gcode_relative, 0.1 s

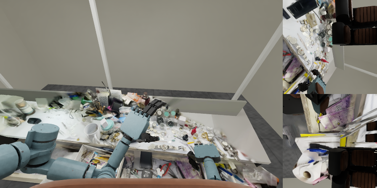R 329 -332 28, -42 -18 -89, -73 65 21, 103, tips -76 -56 119, -106 -174 113, -81 -184 110, -14 -81 61, 5 -92 52. L 396 -64 284, 25 -56 -79, 90 -18 41, 146, tips -81 47 121, -117 209 88, -92 222 83, -12 83 62, 8 92 53. Base. Camera 57 0 750, 78 1 -63, 1 -100 -1

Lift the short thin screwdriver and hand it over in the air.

T1 G91 G1 X-1.7 Y-0.4 Z0.1 A0.0 B0.0 C0.0 S101.6
T2 G91 G1 X0.0 Y0.0 Z0.0 A0.0 B0.0 C0.0 S146.7
